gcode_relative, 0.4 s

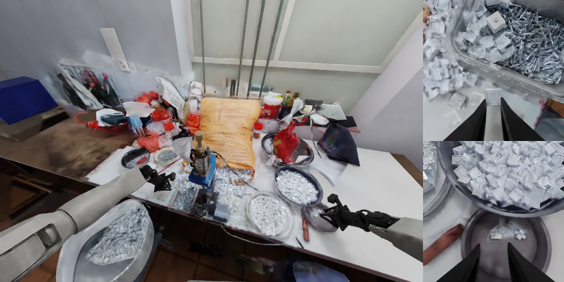R 427 -511 88, 46 27 -84, 51 -86 0, 36. L 570 337 53, 7 -42 -91, -98 -19 1, 19. Base. Camera 159 58 833, 74 2 -67, 2 -100 -1

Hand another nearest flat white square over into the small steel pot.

T1 G91 G1 X2.3 Y3.8 Z2.7 A0.5 B-0.8 C0.3 S35.9
T2 G91 G1 X3.4 Y-0.7 Z8.0 A-0.8 B-0.8 C0.5 S0.0
